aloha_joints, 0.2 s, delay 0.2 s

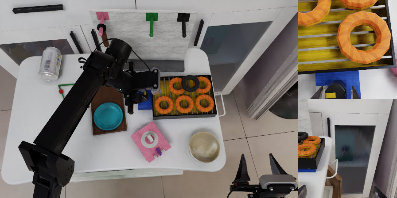R joints 13 3 6 -3 10 2, 247 -285 117, 100 1 -10, 1 -100 1, 74. L joints -23 136 141 -72 28 66, 453 28 68, 0 -53 -85, -100 0 0, 32. Camera 158 12 761, 38 0 -93, 1 -100 0
[-0.398, 2.370, 2.456, -1.259, 0.482, 1.147, 0.36, 0.225, 0.053, 0.104, -0.053, 0.173, 0.030, 0.84]

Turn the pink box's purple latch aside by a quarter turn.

[-0.347, 2.295, 2.387, -1.250, 0.530, 1.128, 0.36, 0.582, 0.457, 0.372, -0.226, 0.435, 0.103, 0.30]
